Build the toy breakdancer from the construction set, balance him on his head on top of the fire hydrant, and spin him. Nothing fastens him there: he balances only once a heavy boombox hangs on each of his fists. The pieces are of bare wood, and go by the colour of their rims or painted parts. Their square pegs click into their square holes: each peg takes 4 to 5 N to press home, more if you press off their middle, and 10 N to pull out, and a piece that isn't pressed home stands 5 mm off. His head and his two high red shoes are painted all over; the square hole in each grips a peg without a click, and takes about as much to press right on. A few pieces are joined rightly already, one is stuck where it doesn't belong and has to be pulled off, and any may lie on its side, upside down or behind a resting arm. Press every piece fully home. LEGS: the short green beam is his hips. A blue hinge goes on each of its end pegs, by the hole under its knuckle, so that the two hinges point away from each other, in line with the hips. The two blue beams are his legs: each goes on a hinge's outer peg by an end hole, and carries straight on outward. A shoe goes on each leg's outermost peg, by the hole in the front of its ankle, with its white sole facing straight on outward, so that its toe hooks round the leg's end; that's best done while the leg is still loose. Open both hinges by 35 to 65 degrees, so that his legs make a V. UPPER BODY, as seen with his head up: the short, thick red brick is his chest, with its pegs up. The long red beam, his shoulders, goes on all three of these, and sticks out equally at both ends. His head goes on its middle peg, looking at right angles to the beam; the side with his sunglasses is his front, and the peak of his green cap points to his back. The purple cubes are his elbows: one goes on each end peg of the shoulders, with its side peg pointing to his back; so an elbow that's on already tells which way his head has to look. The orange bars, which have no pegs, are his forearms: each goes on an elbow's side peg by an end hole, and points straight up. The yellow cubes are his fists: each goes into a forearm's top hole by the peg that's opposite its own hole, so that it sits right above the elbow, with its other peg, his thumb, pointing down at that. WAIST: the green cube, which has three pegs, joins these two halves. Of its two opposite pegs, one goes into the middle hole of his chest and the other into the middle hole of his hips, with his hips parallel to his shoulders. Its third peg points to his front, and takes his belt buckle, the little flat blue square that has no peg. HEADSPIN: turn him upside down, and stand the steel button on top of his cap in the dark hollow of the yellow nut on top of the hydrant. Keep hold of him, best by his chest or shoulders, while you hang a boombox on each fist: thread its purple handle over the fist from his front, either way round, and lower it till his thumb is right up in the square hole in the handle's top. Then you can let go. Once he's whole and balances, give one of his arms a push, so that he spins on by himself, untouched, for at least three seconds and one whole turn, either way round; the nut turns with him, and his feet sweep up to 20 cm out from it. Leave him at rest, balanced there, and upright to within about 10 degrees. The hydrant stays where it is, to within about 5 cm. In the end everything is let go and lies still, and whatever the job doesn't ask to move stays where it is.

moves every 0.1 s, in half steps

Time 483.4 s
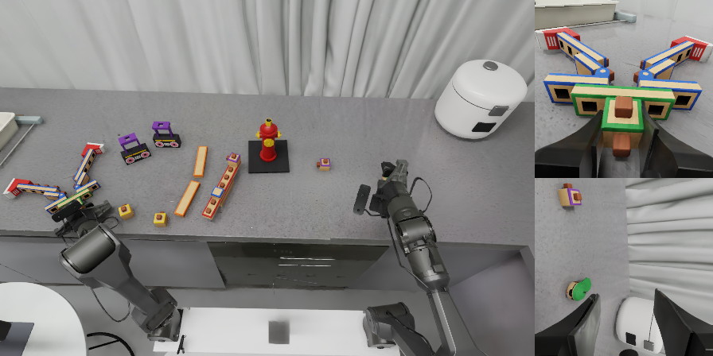C556 R579664365504540592507408539050 L357708363437534570575502566031

R514536534490502481500 L497504489
R514534534490500481500 L497504489
R512534536490500479500 L496506487
R512534536490500479500 L496504487
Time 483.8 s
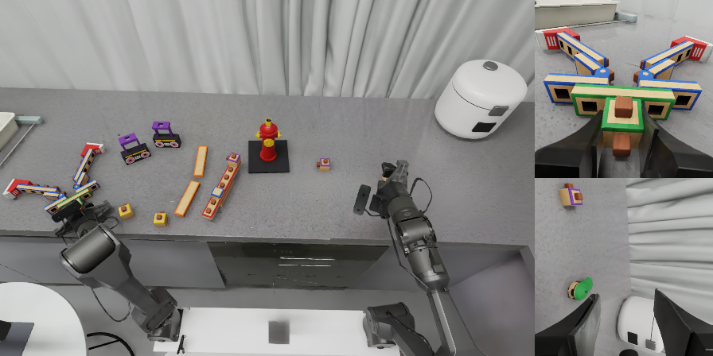C556 R579664365505540591508409540050 L357708363437534570575501566031

R512532536492500480500 L497504489
R511532537492498480500 L497504489
R511532537490498479500 L497504489
R511532537490498479500 L497504489
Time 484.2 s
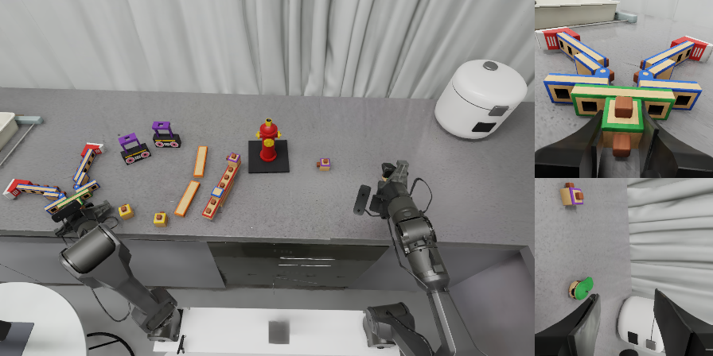C556 R579664365504541591508409540050 L357708363437534570575501566031

R512530536492500480500 L497504489
R512530536492500480500 L497504489
R512530536492500480500 L497504489
R511530537492500480500 L497504489
R511530537492500480500 L497504489
R511530537492500480500 L497504489
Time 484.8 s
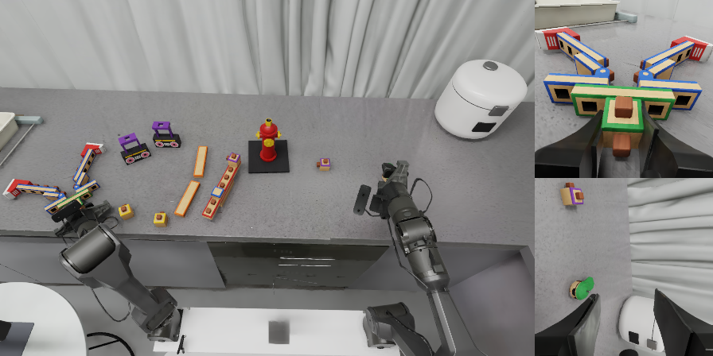C556 R579664365505541591508409540050 L357708363437534570575501566031

R511530537493498479500 L497504489
R511530537493498479500 L499504490
R511530537493498479500 L499504490
R511530537493498479500 L499504490
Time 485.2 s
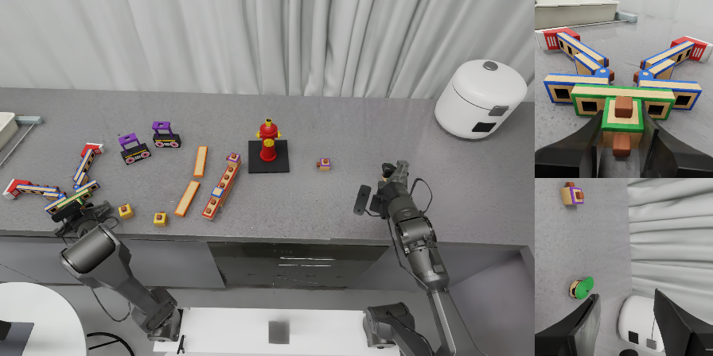C556 R579664365505541591508409540050 L357708363437534570575501567031

R511530537492498480500 L499504490
R511530537492498480500 L499504490
R511530537492500480500 L500504492
R511528537495500480500 L500506492
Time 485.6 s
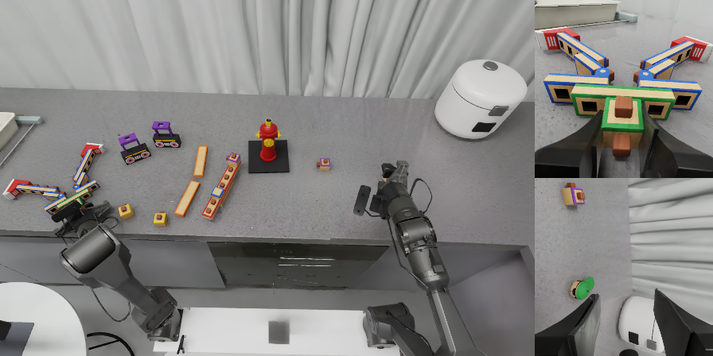C556 R579664365505541591508409541050 L357708363437534570575501567031

R511528537493500481500 L500504492
R511530537493498479500 L500504492
R508530537493498479500 L499504493
R508530537493498479500 L499504493
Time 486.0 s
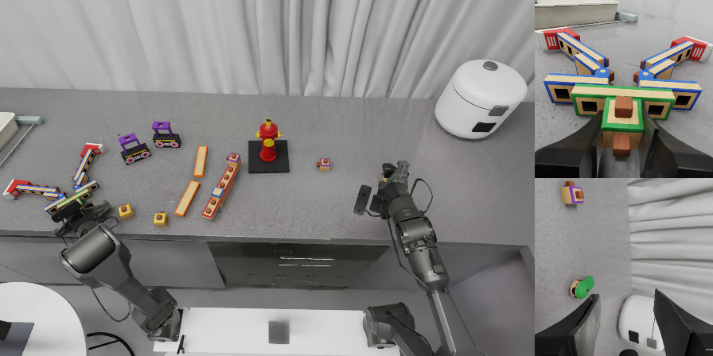C556 R579664365505541591508409540050 L357708363437534570574501567031

R508530537492498480500 L500504492
R508530537492498480500 L500504492
R508530537493498479500 L500504492
R508530537492498480500 L499504493
R508530537492498480500 L500504492
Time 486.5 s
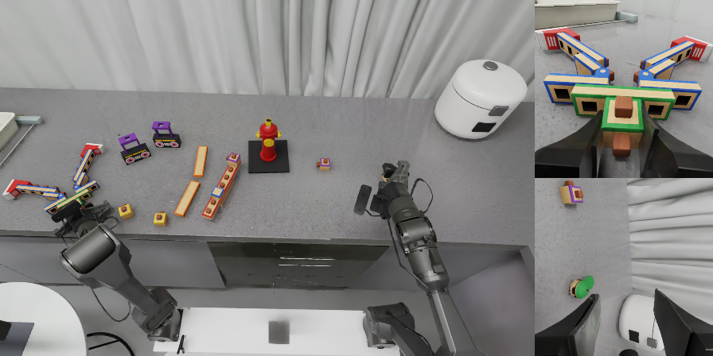C556 R579664365505541591509409540050 L357708363437534570575501567031

R508530537493498479500 L499504493
R508530537493498479500 L499504493
R506530538492498480500 L499504493
R506530538492496480500 L499504493
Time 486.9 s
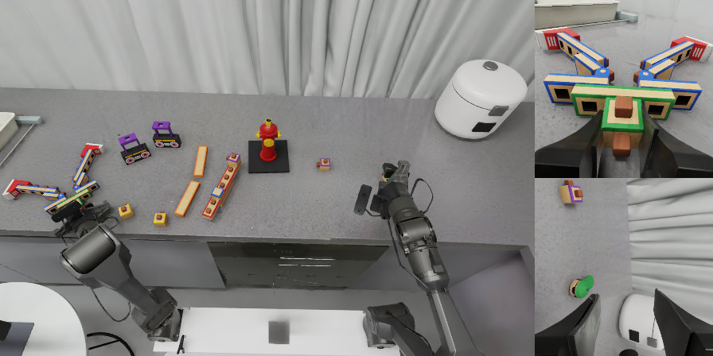C556 R580664365506541591509409540050 L357708363437534570575502567031

R508530537493496479500 L499504493
R508530537493498479500 L499504493
R509528538493500479500 L500504494
R509528538492498480500 L501504496
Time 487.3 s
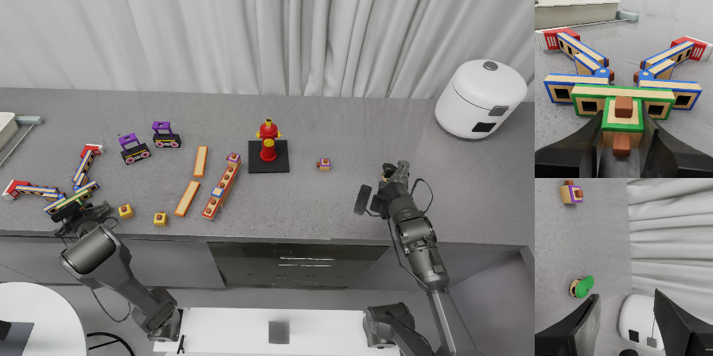C556 R579664365506541591509409540050 L357708362437534569574502567031

R509530538492498480500 L500504497
R508530537492498480500 L500504497
R511528537492498480500 L500504497
R509528538492498480500 L501504499
